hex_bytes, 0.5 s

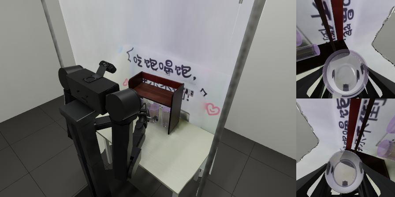R -15 766 1009, 21 -34 92, 25 92 29, 73. L -48 765 1042, 86 -34 37, -24 -93 -29, 79. Camera 1050, 0 56 83, 100 0 0

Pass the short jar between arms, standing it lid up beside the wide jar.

7FC8097FE7FA7FD7FC1DE80080F80B7ED8028039F9
